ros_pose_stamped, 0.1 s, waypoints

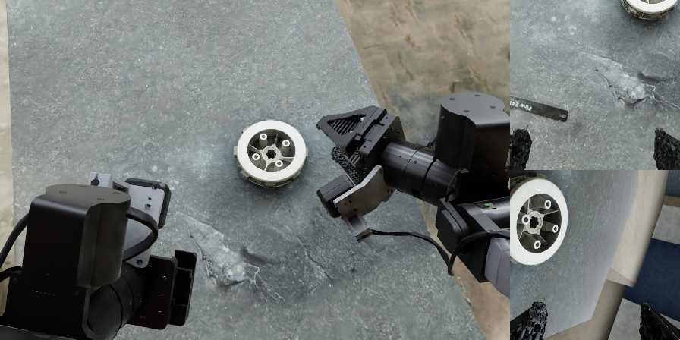R 354 -157 156, 74 50 -45, 32 33 89, 62. L 247 102 201, 46 -21 -86, -42 -91 0, 81. Camera 95 21 700, 40 -11 -91, -26 -96 0
right_pose: {position: {x: 0.3540, y: -0.1575, z: 0.1561}, orientation: {x: 0.363, y: 0.770, z: 0.450, w: 0.271}}
right_gripper: {position: 0.0619}
left_pose: {position: {x: 0.2465, y: 0.1015, z: 0.2009}, orientation: {x: 0.942, y: -0.210, z: 0.257, w: 0.056}}
left_gripper: {position: 0.0815}

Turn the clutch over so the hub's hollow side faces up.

right_pose: {position: {x: 0.3361, y: -0.1593, z: 0.1247}, orientation: {x: 0.403, y: 0.785, z: 0.421, w: 0.211}}
right_gripper: {position: 0.0620}
left_pose: {position: {x: 0.2465, y: 0.1006, z: 0.2004}, orientation: {x: 0.941, y: -0.213, z: 0.256, w: 0.059}}
left_gripper: {position: 0.0810}
